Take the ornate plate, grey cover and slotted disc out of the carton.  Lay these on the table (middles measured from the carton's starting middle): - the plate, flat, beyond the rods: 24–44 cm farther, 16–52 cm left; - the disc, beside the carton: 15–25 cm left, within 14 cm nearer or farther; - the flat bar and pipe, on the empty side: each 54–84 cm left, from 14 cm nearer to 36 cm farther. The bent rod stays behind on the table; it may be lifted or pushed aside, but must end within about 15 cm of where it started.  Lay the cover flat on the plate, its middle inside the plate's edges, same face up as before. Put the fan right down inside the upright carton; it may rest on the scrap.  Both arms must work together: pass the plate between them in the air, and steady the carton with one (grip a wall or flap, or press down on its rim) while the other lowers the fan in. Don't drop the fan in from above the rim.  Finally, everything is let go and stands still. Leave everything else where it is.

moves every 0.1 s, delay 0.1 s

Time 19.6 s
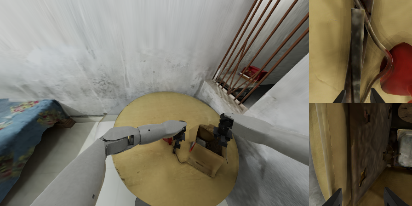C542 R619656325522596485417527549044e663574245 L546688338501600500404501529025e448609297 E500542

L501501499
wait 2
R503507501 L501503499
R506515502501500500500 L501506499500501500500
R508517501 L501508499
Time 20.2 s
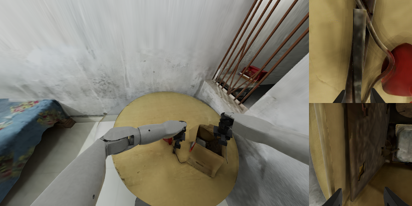C542 R620657327522597488417525550044e663574245 L546689338501600500404501530025e449609297 E500542

R506517496 L501509498500502501500
R503516496 L501508499
R501514497 L501508499
R499514499 L501507499
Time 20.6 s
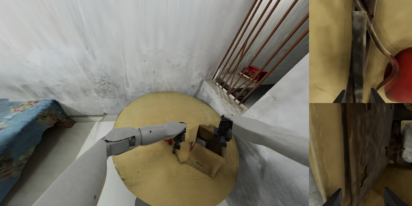C542 R622663326522597487417526550044e662576245 L547692338500600500405500531025e450610296 E500542

R497515500 L500508499500501500500
R496515500500499501500 L500507499
R495513500 L500505499
R496510499500500501500 L500503500
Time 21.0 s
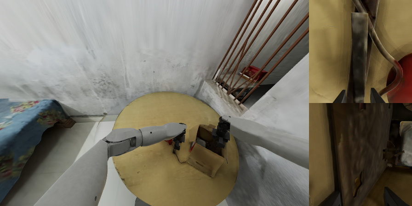C542 R622667327522597488417525550044e662577245 L546694338500600500405500532025e451611296 E500542

R494506501503500506500 L500504500
R491503502506499511500 L500505500e502506495
R496501500506500512500 L500506499e502506495
R501499499506500510500 L500507497
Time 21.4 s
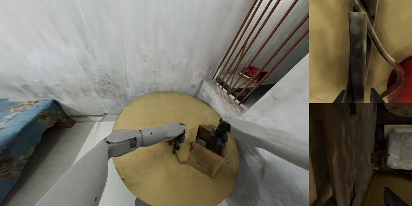C542 R618670328509599495414511550044e663577243 L546696337500600500405500532025e451612295 E500542

R500499500506500510500 L500505500
R496500500506500511500 L501504501
R498501499503500507500 L500503501
R502501497 L500502499
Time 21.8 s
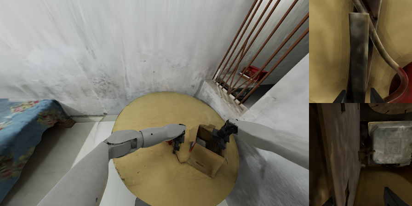C542 R617669329495600504414494551044e665574238 L546698338500600500405500532025e452613294 E500542

R502501498
R500501498
hold
R500500499500500500460 L500500500500500500475
